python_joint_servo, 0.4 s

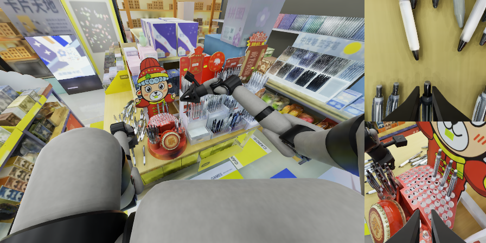R joints -34 25 -28 -102 16 36 -58, 579 46 332, 12 84 -53, 99 -15 -1, 10. L joints 1 8 22 -96 8 82 0, 478 366 36, 24 9 -97, 37 -93 0, 12. Torso joints 709. Base. Camera 64 63 676, 71 -3 -71, -2 -100 2
right.servo_j([-0.587, 0.441, -0.495, -1.778, 0.273, 0.628, -1.009])
right.gripper.move(0.010)
left.servo_j([0.010, 0.135, 0.390, -1.679, 0.135, 1.423, -0.001])
left.gripper.move(0.012)
torso.move(0.709)
base.move(0.000, 0.000, 0.000)

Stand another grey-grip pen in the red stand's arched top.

right.gripper.move(0.011)
left.servo_j([0.182, 0.126, 0.390, -2.065, 0.164, 1.365, 0.010])
left.gripper.move(0.000)
